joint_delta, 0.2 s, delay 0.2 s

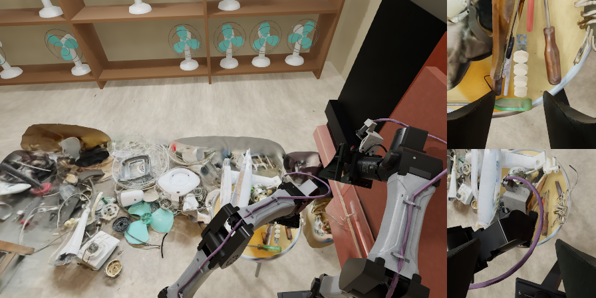R joints -32 81 100 -79 -41 -13, 278 -282 913, 67 35 -65, 3 -89 -45, 85. L joints -59 131 112 -59 -14 -42, 258 -162 642, 30 -4 -95, -25 -97 -4, 55. Camera -100 59 1482, 67 -3 -74, -6 -100 -2

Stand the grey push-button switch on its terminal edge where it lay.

R500500500500500500501 L500479528479500500501
